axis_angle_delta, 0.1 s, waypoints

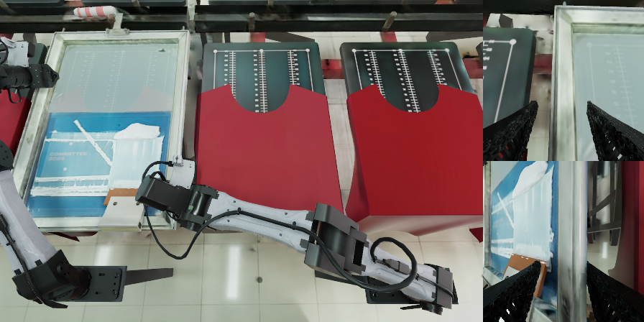R 234 208 19, 42 47 -77, 0 -85 -52, 66. L 598 635 31, 63 -1 -78, 0 -100 1, 72. Camera 49 2 714, 36 1 -93, 1 -100 -1

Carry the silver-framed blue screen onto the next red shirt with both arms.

right position: 0.5 -0.4 -0.8; rotation: -0.93 0.34 0.14 2.2; gripper: 6.4
left position: -0.6 0.0 -2.0; rotation: 0.16 0.94 0.29 2.6; gripper: 7.1
